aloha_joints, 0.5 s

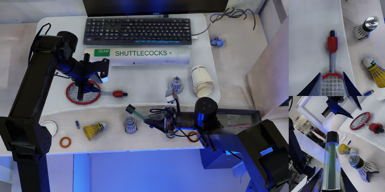R joints 21 105 36 60 -62 36, 303 -17 129, 12 99 -9, 68 -14 -72, 26. L joints -8 128 125 -81 29 86, 436 145 123, -5 -51 -86, -100 9 0, 33. Camera 14 5 909, 43 -2 -90, -5 -100 -1
[-0.133, 2.234, 2.174, -1.420, 0.513, 1.501, 0.38, 0.368, 1.829, 0.637, 1.049, -1.075, 0.625, 0.30]

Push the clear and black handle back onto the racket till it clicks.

[-0.142, 2.244, 2.145, -1.388, 0.517, 1.503, 0.39, 0.368, 1.829, 0.635, 1.050, -1.077, 0.626, 0.00]
